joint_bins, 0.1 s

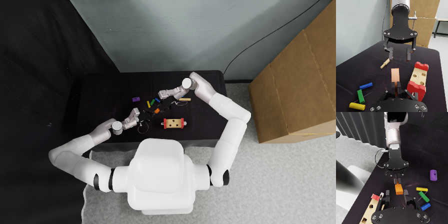R joints 91 32 -104 -74 53 -1 66, 413 -4 201, -29 68 -67, 92 40 1, 37. L joints -55 65 96 -106 -58 -17 -11, 396 53 144, 44 -86 -25, -89 -46 3, 5. Camera 19 -23 1189, 35 -2 -94, -4 -100 1

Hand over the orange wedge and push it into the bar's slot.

128 128 127 128 128 128 128 136 129 127 128 131 129 121 122 0
